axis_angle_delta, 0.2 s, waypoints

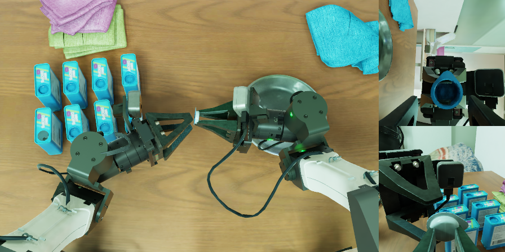R 284 -3 221, 10 99 -1, 99 -10 -1, 16. L 274 29 221, 47 -88 -1, 2 0 100, 43. Camera 28 38 915, 33 -2 -94, 0 -100 2

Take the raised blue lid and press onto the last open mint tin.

right position: 0.0 0.0 0.0; gripper: 0.0
left position: 0.7 -0.9 0.3; rotation: -0.01 0.01 1.00 1.6; gripper: 4.3
